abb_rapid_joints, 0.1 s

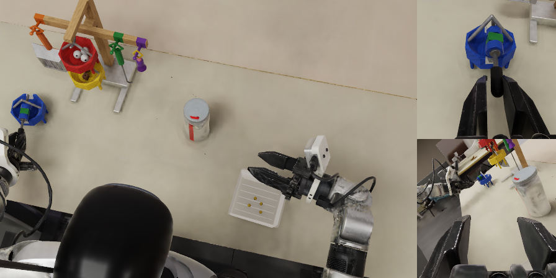R joints -20 -56 -5 4 60 42 74, 258 -139 152, 20 98 -10, 82 -22 -54, 44. L joints 50 78 13 -21 -81 -13 15, 232 333 65, 85 17 -50, 19 -98 0, 11. Camera -22 -115 992, 34 8 -94, 24 -97 0
T_ROB_R: MoveAbsJ [-20.1,-55.9,-4.8,3.7,59.7,42.1,73.8], vmax, fine, tool0;
T_ROB_R: g_MoveTo 44.0;
T_ROB_L: MoveAbsJ [50.3,78.1,13.3,-21.2,-81.2,-13.3,14.7], vmax, fine, tool0;
T_ROB_L: g_MoveTo 10.7;

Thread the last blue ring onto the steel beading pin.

T_ROB_R: g_MoveTo 44.6;
T_ROB_L: MoveAbsJ [43.3,79.2,8.4,-17.2,-82.5,-11.8,14.3], vmax, fine, tool0;
T_ROB_L: g_MoveTo 0.0;
